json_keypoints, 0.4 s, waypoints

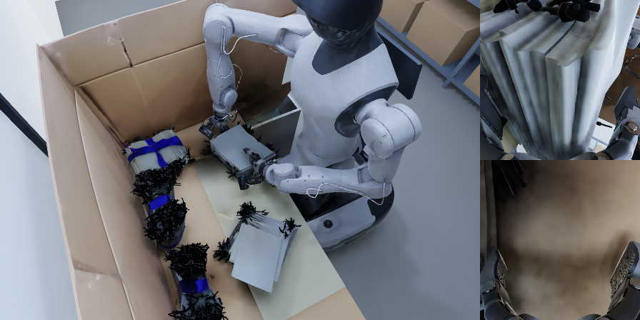R 319 -317 6, 24 11 -96, 40 -91 0, 117. L 266 -89 57, 25 -81 -54, 1 -55 83, 121. Camera 597 528 1186, -23 -48 -85, -90 43 0
{"right": {"points": [289.7, -330.0, 121.9, 291.1, -254.0, 6.5, 346.3, -379.1, 5.8]}, "left": {"points": [236.0, 7.9, 121.6, 266.2, -127.8, 115.9, 265.3, -50.2, -1.4]}}

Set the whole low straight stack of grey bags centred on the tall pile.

{"right": {"points": [286.8, -316.2, 129.9, 285.8, -234.9, 17.1, 344.0, -362.8, 12.0]}, "left": {"points": [236.5, 4.4, 135.7, 266.0, -131.5, 133.6, 267.1, -56.7, 14.6]}}
